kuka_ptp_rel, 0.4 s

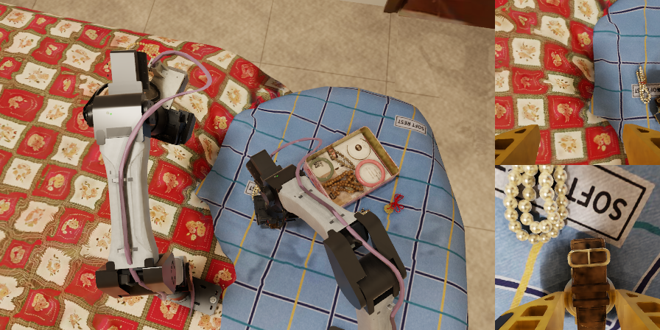R joints 51 118 79 -49 -2 24, 236 70 29, 0 5 -100, 45 -89 -5, 36. L joints 24 80 103 -86 12 22, 271 311 322, 48 -2 -88, -2 -100 1, 58. Camera -68 33 1070, 37 13 -92, 32 -95 0

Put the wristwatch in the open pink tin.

R: PTP_REL {A1 -5.00, A2 -2.61, A3 8.30, A4 -11.06, A5 0.48, A6 -6.35}
R: GRIP(32.5)
L: GRIP(57.6)
